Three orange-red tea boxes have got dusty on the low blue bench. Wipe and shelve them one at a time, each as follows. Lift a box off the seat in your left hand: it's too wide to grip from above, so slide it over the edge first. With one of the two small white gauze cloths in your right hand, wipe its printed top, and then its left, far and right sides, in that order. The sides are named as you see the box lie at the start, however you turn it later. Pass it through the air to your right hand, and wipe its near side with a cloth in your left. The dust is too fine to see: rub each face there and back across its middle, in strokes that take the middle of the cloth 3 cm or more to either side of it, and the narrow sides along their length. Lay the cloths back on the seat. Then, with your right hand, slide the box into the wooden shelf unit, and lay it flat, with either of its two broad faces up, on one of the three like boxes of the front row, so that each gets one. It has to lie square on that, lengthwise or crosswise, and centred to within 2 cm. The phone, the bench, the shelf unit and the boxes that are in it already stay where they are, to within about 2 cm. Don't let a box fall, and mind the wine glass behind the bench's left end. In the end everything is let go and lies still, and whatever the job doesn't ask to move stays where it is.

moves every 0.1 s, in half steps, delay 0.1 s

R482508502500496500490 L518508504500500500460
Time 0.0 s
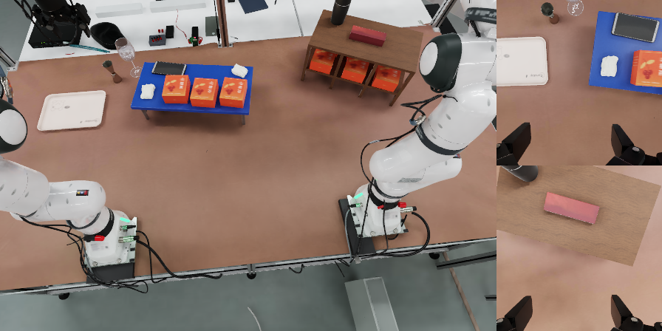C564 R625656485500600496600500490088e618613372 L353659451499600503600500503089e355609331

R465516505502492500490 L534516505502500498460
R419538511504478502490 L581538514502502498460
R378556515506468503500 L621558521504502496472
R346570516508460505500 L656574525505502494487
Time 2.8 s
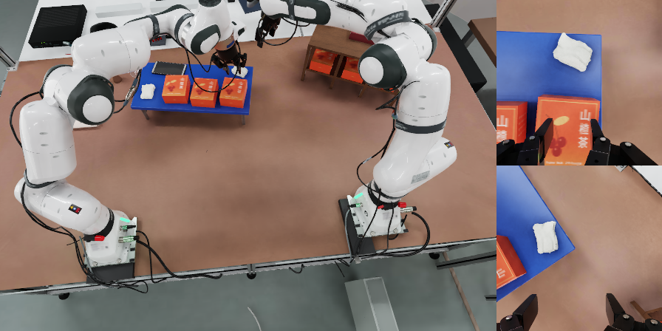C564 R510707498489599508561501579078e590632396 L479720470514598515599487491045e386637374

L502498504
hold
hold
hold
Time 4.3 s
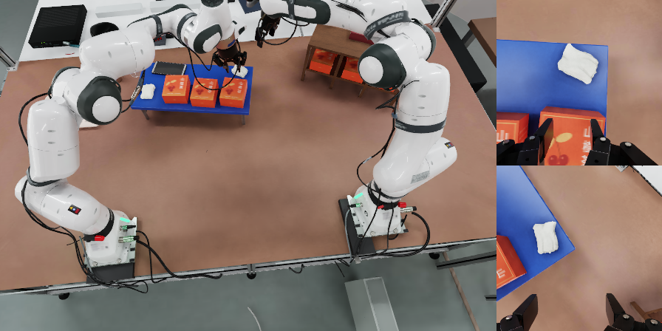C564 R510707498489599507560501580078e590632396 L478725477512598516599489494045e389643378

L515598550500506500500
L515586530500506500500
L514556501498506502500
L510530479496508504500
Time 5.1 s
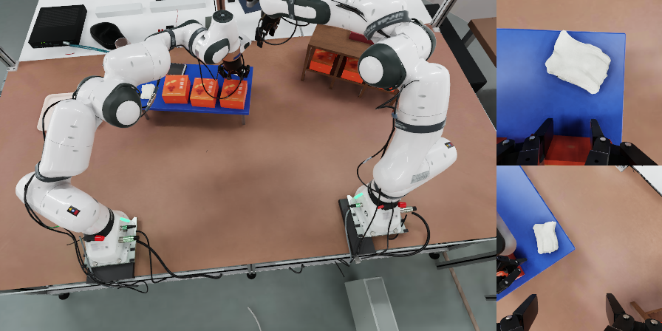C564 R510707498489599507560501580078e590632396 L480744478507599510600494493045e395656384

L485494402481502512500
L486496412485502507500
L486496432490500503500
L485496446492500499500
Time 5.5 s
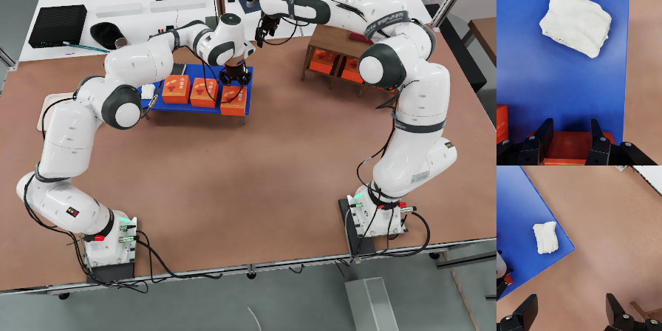C564 R510707498489599507560501580078e590632396 L479745468500600503600501491045e396654382

L488494459492498499500
L489492465494498497500
L491492469494500497500
L493492471494500497500
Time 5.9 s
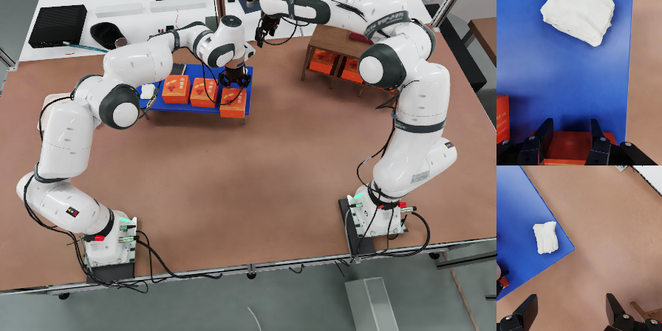C564 R510707498489599507560501580078e590632396 L478745465498600502600502491045e396652381

L493492471494500495500
L492496473494500495500
L492504477494500497500
L492512481
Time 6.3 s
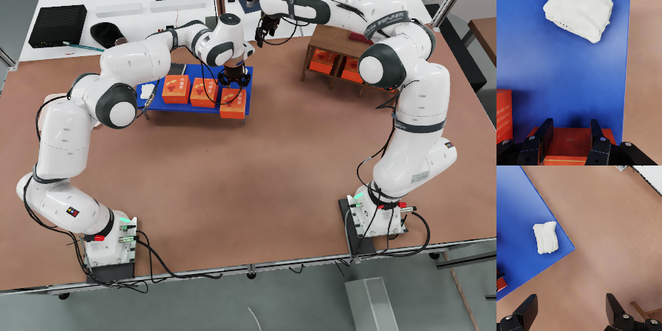C564 R510707498489599507560501580078e590632396 L478742464500600502600500492045e395650380

L497516488
L501516494
L504510498
L504504500
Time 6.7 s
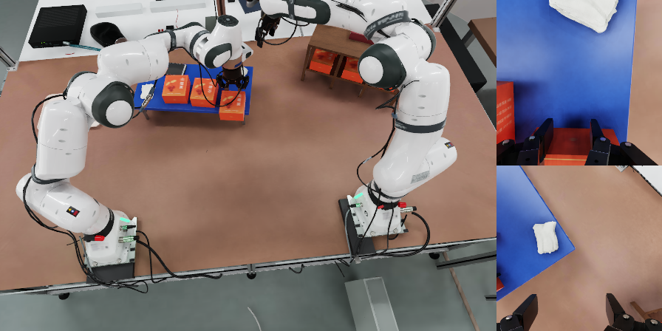C564 R510707498489599507560501580078e590632396 L477744462500600500600500492045e394648379

L504502502
L504502504
L504502504
L504502504
L504502504
L504502504
L504502504
L504502504
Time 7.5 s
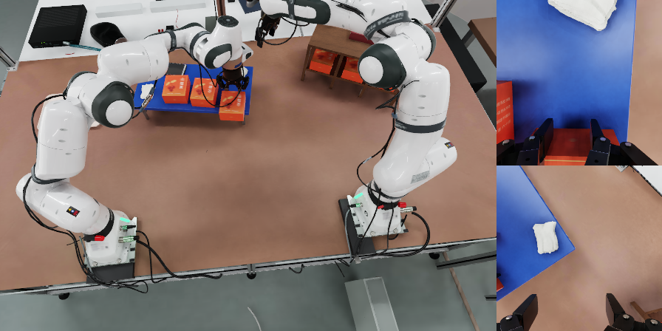C564 R510707498489599507560501580078e590632396 L477744461500600500600500492045e394648379

L504502504
L504500504
L504500504
L504500504
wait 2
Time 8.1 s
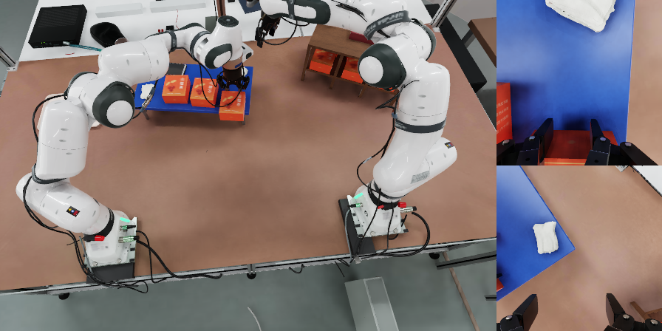C564 R510707498489599507560501580078e590632396 L477744462500600500600500491045e394649380

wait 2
L498498498
L498498496
L497500494
L497500494
L497502490
L495504487
L495504487
L493504487
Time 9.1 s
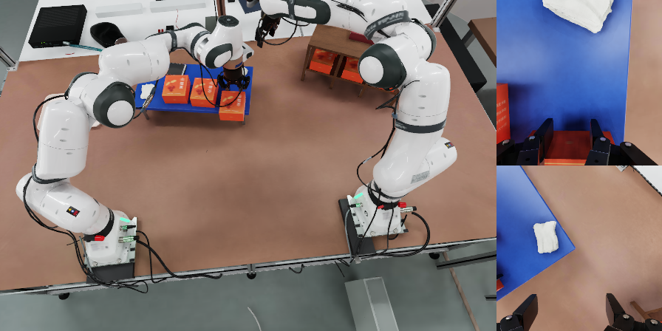C564 R510707498489599507560501580078e590632396 L478744462501600500600499491045e394649380

L493504489
L493504489
L493504489
L493504489
L493502491
L495498493
L496496496
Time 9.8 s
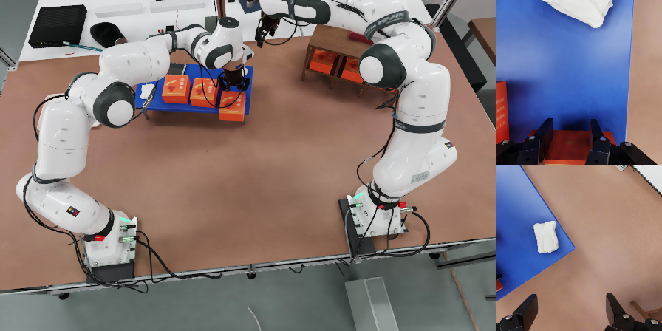C564 R510707498489599507560501580078e590632396 L478745461500600499600500491045e394649380

L496494498
L496494498
L496496500
L496498502
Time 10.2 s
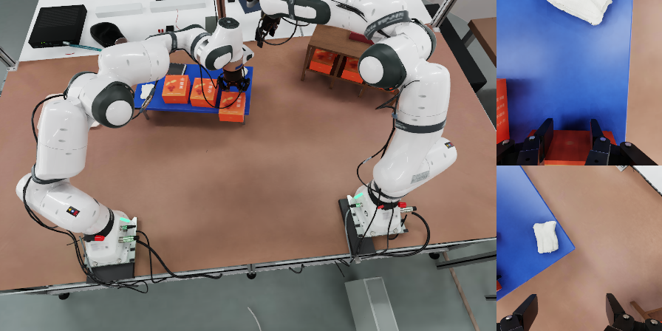C564 R511707498489599507560501580078e590632396 L478745460500600499600500490045e394648379

L496500504
L498502504
hold
hold
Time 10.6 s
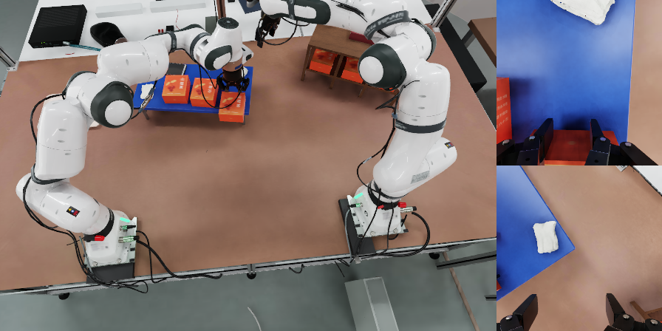C564 R511707498489599507560501580078e590632396 L477745460500600500600500491045e393647379

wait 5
R504500502 L503500508
R507498507 L503498514
R517496512 L504486524
R526494519 L507472535
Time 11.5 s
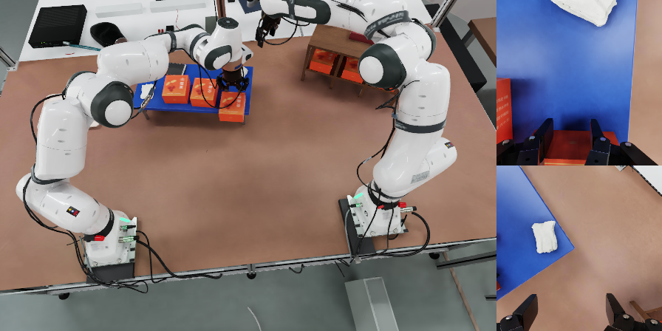C564 R511707498489599507561501579078e590632396 L477745461500600500600500492045e393648379

R526492519 L508438527500504502500
R527492517 L507414513499506506500
R517494512 L504414474504518522500
R509496507498494502500 L500422438511532537500
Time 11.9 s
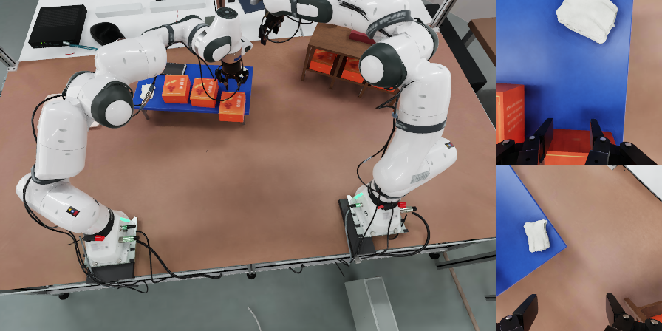C564 R515706501490599508562500578078e591632396 L477736463499600501600501493045e394647378

R504498502498494502500 L493440405519544556500
R502498500498494502500 L486454386524550566500
R502498500498494502500 L477462377527554573500
R502498500498494502500 L467466378527554573500
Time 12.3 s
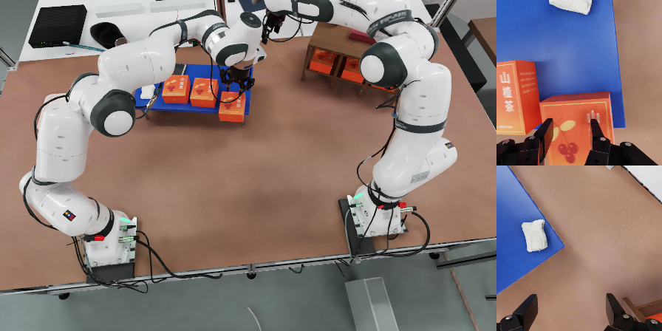C564 R515706501490599509562500578078e591632396 L478727448476597510593525475045e400643370

R502498500498494502500 L462470390532554571500
L461472402534554569500
R496498498 L464492432541556558540
R492498497 L470508457548560549540
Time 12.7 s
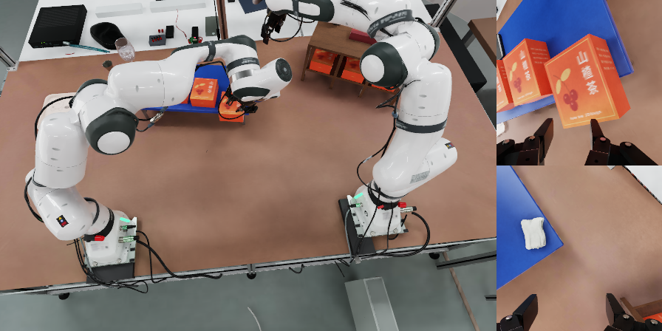C564 R517706502490599508560499580078e591632396 L477725429451581533570559459045e406638357

R488500497 L472524479553562539540
R486504499 L477534492555566533531
R458526496500496500500 L482538494556568529519
R428546493500492500500 L489538491556570527507
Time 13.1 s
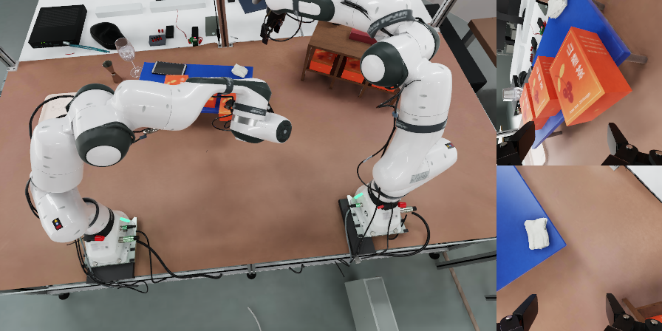C564 R515706501489599507560501580078e591632397 L474730424452558566542581460085e407634349

R386576489502488502500 L496534496554570525500
R352598492504484502500 L504530500554572525500
R343618502508484501500 L511524513552572525500
R348628510510486501500 L518522524552572525500
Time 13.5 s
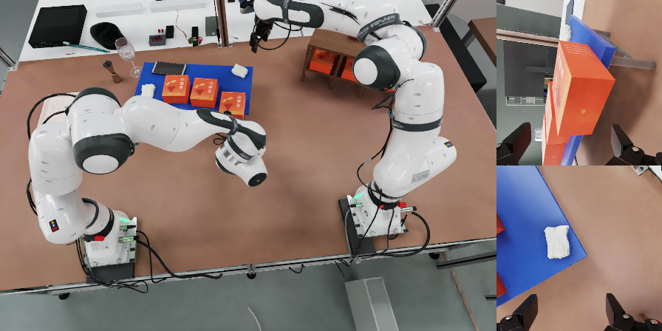C564 R501714495487599504553503584078e586637399 L472738425473530592518595475088e408633345

R384626519510492501500 L523520532546564520500
R419618525510496501500 L527520539543554518500
R455600530510502499500 L532510547531538511500
R477584528508504499500 L537500552522526506500
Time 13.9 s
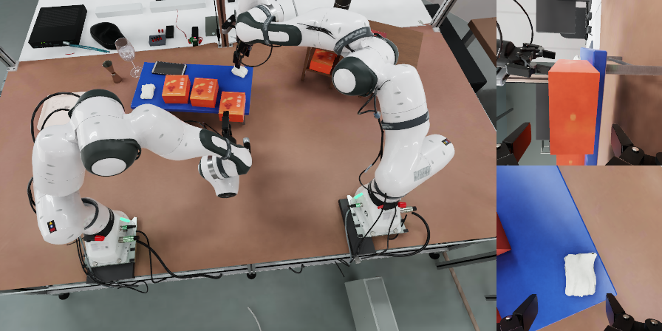C564 R485732493486599504547503588078e577649404 L471742431499508600502600492088e410635345

R488570525508504499500 L541492552514516503500
R490564521508504499500 L546486550508512501500
R492550519510504499500 L547490538506510499500
R494540520510504497500 L546498528504510500500
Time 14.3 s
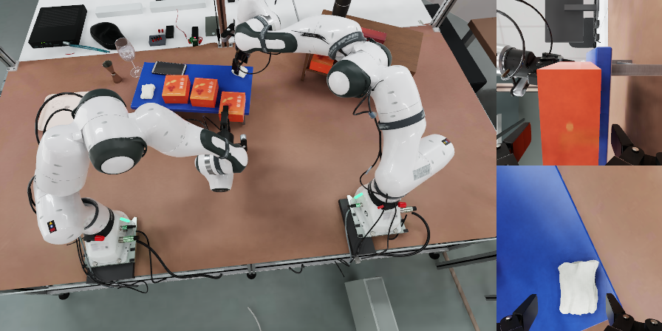C564 R483742494485599504547504588078e575654406 L471741438504502600500600498088e411637347

R497528516510504497500 L543504518502510500500
R497520514508504497500 L541508510502510502500
R497516514508504497500 L542508506502510502500
R497514514508504497500 L542506506504510502500
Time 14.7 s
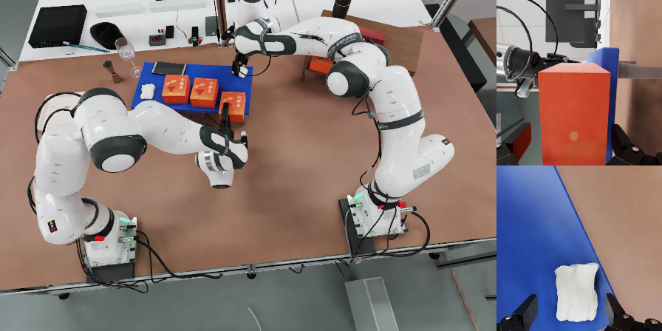C564 R483744495485599504547503588078e575656406 L471741441504502600500600498088e411637347

R497514514508504497500 L542506506504510502500
R497514514508504497500 L542506506504510502500
R497514510508504497500 L534508505502506502500
R495512506506502499500 L522506504
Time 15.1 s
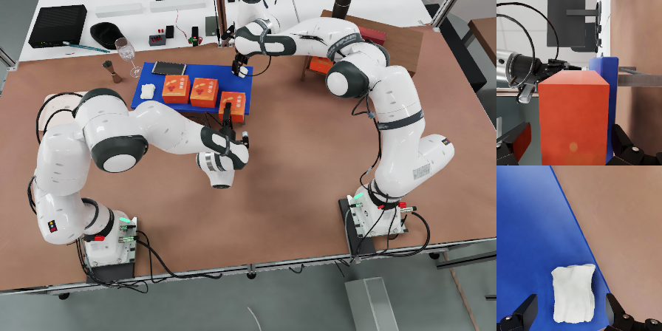C564 R483745496486599506548501588078e575656406 L474741441507501600500600499088e412638348

R498508502 L512504501
L506500499
hold
R504498500 L498496498
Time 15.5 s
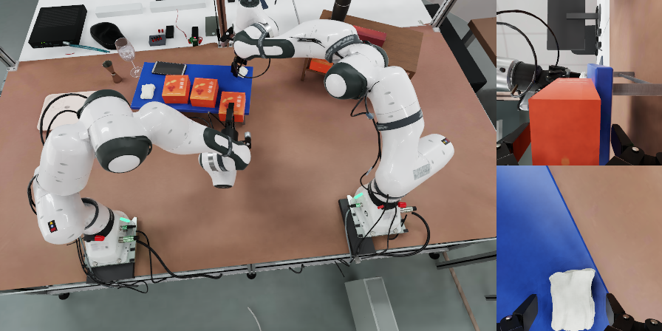C564 R482746497486599508548499587078e574657406 L476742442508500600500600500088e413640348

R504498498 L498496498
R502498498 L496496498
R502498498 L496496498
R502496498 L496494498
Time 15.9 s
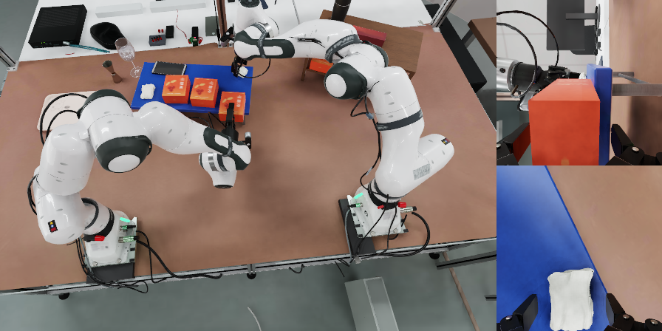C564 R482747497486599509549499587078e574656406 L476742441508501600499600499088e413640349

R502496498 L496494498
R502496498 L496494498
R502496498 L496494498
R502496498 L496494498
R502498498 L496494498
L496496498
L496498498
L494500497
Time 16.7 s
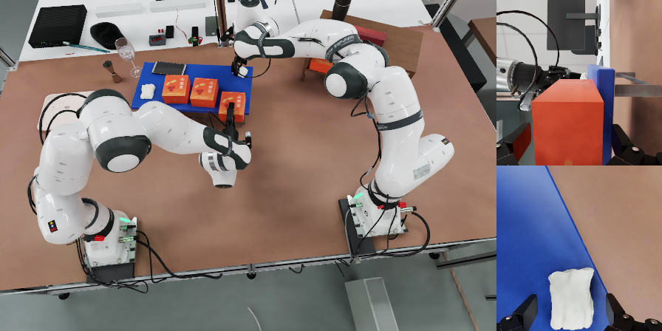C564 R482746497486599509548499587078e574656406 L477741442508500600499600500088e413639348

L494502497
L496502498
hold
hold
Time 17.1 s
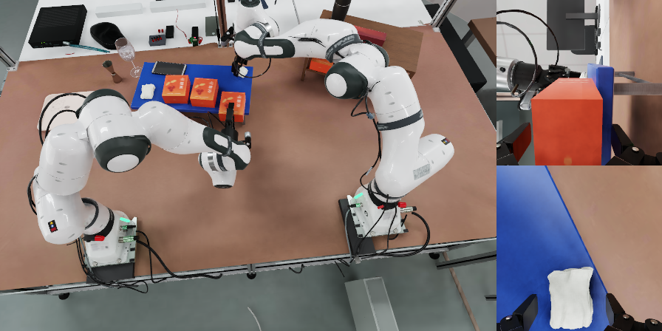C564 R483746497487599509549499587078e574656406 L476741441508501600499600499088e412639348

hold
hold
R498500498498500500460 L498500500500500498460
R498500498498500500460 L498500500500500498460
R498500498498500500460 L498500500500500498460
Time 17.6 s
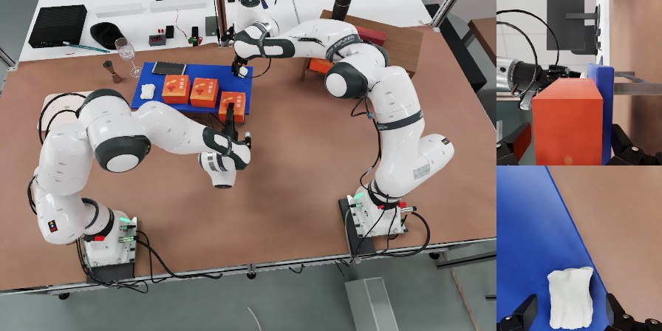C564 R483746497487599509549499587071e574656406 L476741441508501600499600499080e412639348

R498500498498500500460 L500500500500500498460
R498500498498500500460 L500500500500500498460
R498500498498500500461 L500496502502500498460
R498500498498500500462 L500496502502500498460
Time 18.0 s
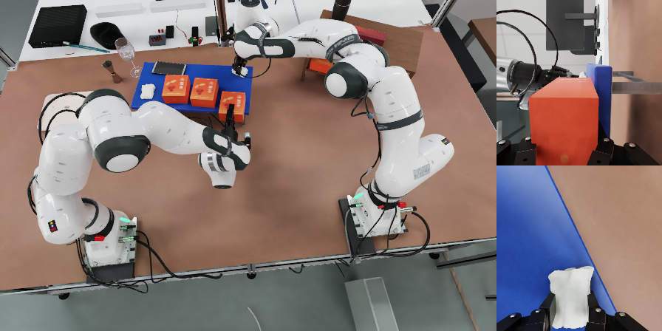C564 R483746497487599508549499587037e574656406 L476742441508501600499600499050e412639348

R498500500498500500462 L502496502502500498460
R498498500500500500462 L502496502
L502496502
L502496502
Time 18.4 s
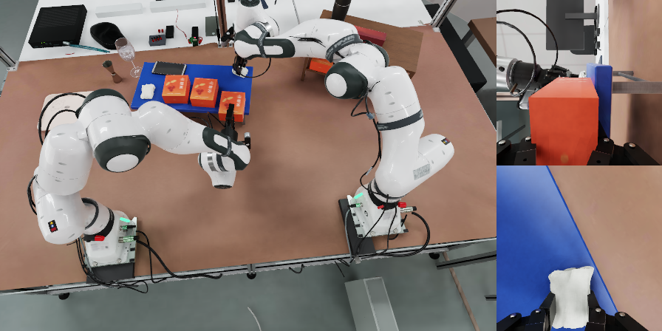C564 R483746496487599508549499587037e574656406 L476742441508501600499600499050e412639348

L502496502
L502496502
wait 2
R498494502 L502494500
R498486502 L504488496
R498456496500502500490 L507470487
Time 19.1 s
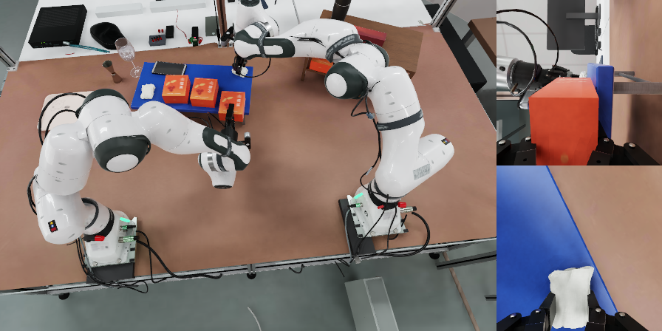C564 R483746497487599508549499587037e574656406 L476741441508500600500600500050e412639348

R499430490498504500490 L512454477
R496410455492520503490 L510452461499506506490
R491402423486536505490 L503454444499510512490
R489410378477554508490 L492466433500516520490
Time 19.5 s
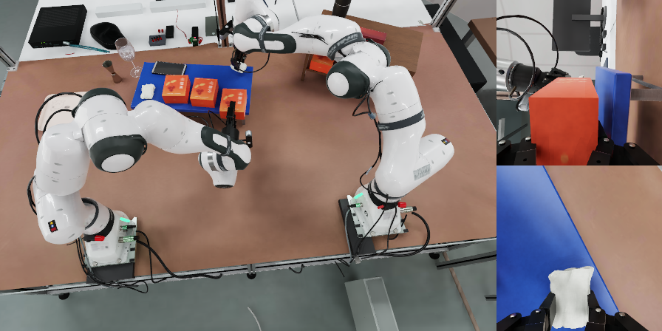C564 R481737495486599507553501585037e575653404 L478736440509499600501600501050e411637347

R490424344473566510490 L487476426502522524490
R496436325471574509490 L483482424504524526490
R503440319469578509490 L481484424504524526490
R506442324471582509490 L481482424504524526490
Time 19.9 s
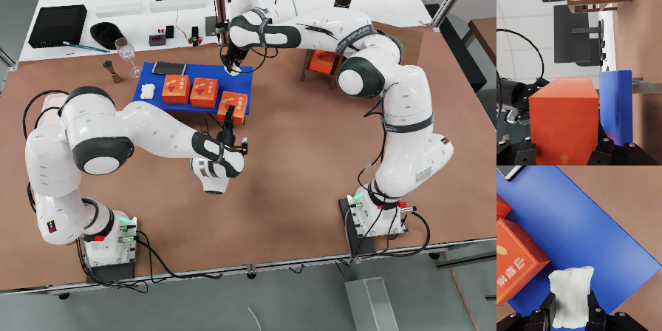C564 R475724475481598498577516562037e577640396 L476733431518499598494600503050e406631343

R510442330473584512490 L485480424506526527490
R509446334473584512490 L485478424506526527490
R511450334473584512490 L485478426506526527490
R509454336475584512490 L483476426506524527490
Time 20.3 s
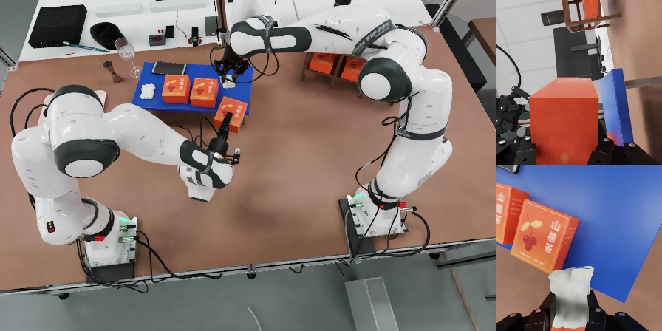C564 R472714449474596491594527521037e584626382 L474731421530499595485599506050e401626339

R507458338475584512490 L485476426506524527490
R502470346477582512490 L485478426506524527490
R499478355477578512490 L487480428506524525490
R504490394483562510490 L489484443504518520490
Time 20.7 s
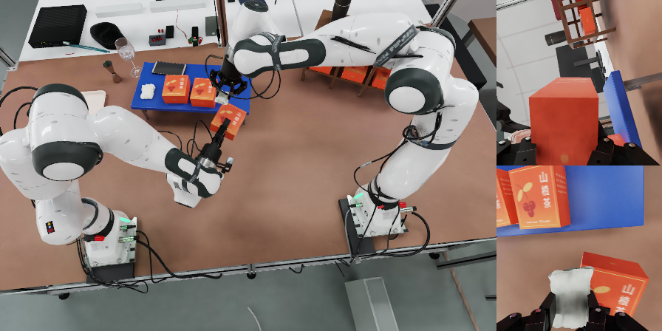C564 R468707423466593490592532478037e590617368 L472729412541499591476596511050e395621336

R508498432489544509490 L492488457502514518490
R515504473493528507490 L499490472501508514490
R514506499497518506490 L502494482499506510490
R509510513500512504490 L505496486499504508490
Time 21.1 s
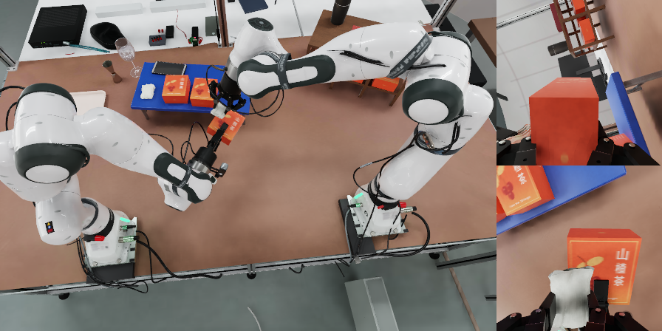C564 R468707410462592491585532458037e594614360 L470727408546500589472595514050e391618334

R504512516502510504490 L505498486499504508490
R499516516502508504490 L505500486499504508490
R494522518502506504490 L505500486499504508490
R490530519502506504490 L505498488499502508490
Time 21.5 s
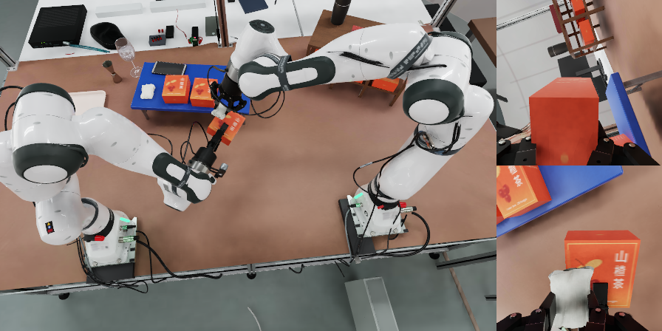C564 R468708410461592491584532457037e594614361 L471727407546501589471595514050e390618334

R486536521502506504490 L503494492
R486536519502506504490 L500494496
R486532517502504504490 L498496500
R489522515 L496500502
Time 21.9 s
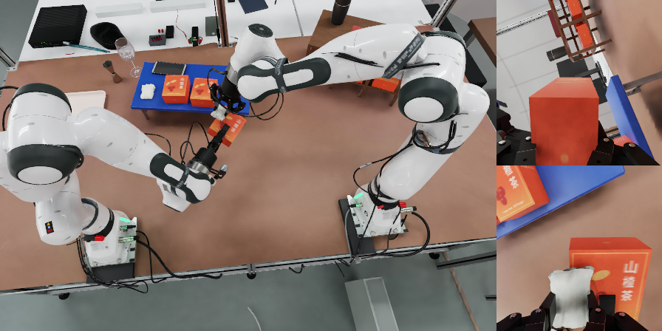C564 R467712412461592492584532456037e593615362 L472727406548502588469594515050e389617333

R493512513 L498502504
R495508514 L500498504
R495508514 L500498504
R495508514 L500498504
R495508514 L500498504
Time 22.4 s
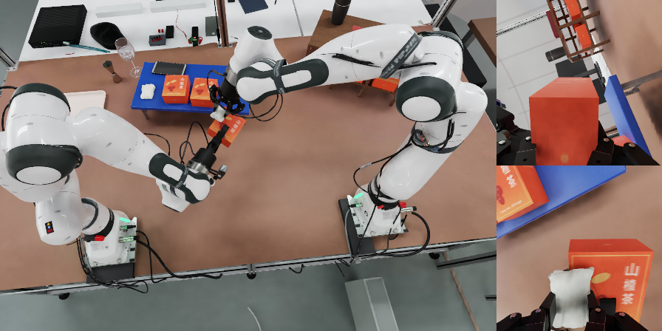C564 R466713412461592492584532456037e592615363 L471727405548503588468594514050e389617333

R497508512 L502498504
R499508510 L504498500
R501508506 L504498498
R502508504 L506498497
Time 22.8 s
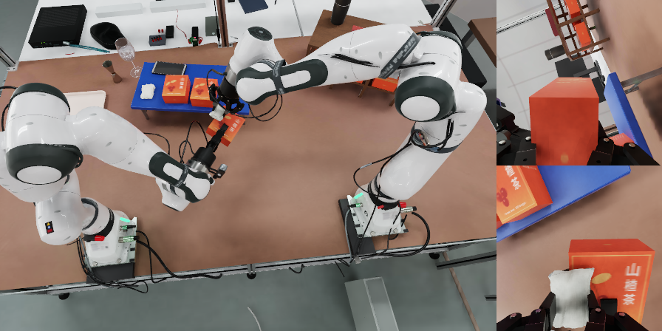C564 R465713413459591493583533455037e592615363 L470727406547503588468594514050e389617333

R504506504 L506498497
R504506504 L506498497
R514510501 L506498497
R524514496 L506498497
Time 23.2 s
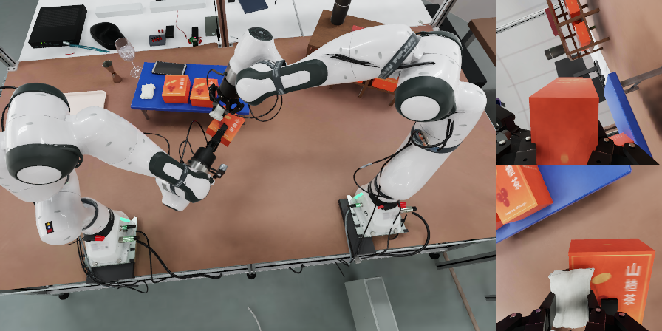C564 R465713413459591493583534455037e592615363 L470727406547503588468594514050e389617333

R552524485 L508498497
R579532473 L508496497
R606538462 L506492501
R625546449 L501488506
